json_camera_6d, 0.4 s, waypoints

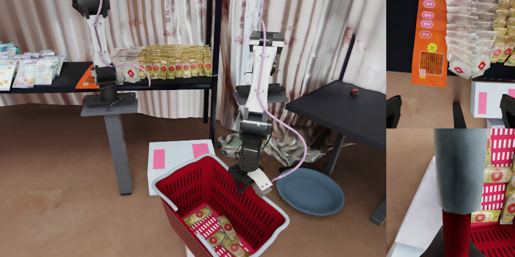R 159 202 891, -10 89 46, -77 23 -60, 6. L -414 -486 1141, -6 51 86, 99 -8 12, 90. Camera 518, 0 -84 -54
{"right": {"position": [0.159, 0.202, 0.891], "rotation": [0.634, 0.407, -0.658, -0.768, 0.225, -0.600], "gripper": 0.006}, "left": {"position": [-0.414, -0.486, 1.141], "rotation": [-0.131, -0.856, 0.499, 0.989, -0.082, 0.119], "gripper": 0.090}}

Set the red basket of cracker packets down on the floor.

{"right": {"position": [0.213, 0.261, 0.848], "rotation": [0.939, 0.073, -0.337, -0.339, 0.375, -0.863], "gripper": 0.000}, "left": {"position": [-0.414, -0.486, 1.141], "rotation": [-0.132, -0.856, 0.499, 0.989, -0.082, 0.119], "gripper": 0.090}}
